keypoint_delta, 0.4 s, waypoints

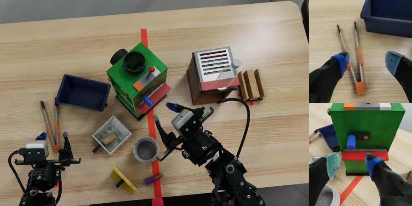R 19 625 152, -65 30 70, 73 -1 68, 35. L -277 755 114, -3 42 91, 100 2 2, 52. Camera 813, 0 96 26, 100 0 0

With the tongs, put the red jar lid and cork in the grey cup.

R500500500504500503497500497 L506530516449493514445494478
